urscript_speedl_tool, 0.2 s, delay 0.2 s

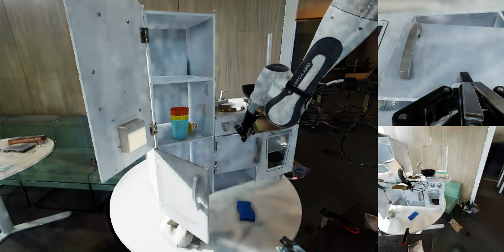R 230 327 788, -13 88 45, -95 1 -30, 0. Camera 218, -1 31 95, 100 3 0

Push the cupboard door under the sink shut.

speedl(in_tool([-0.012, 0.003, 0.008, 0.00, 0.00, 0.00]), a=5)
rq_move(255)
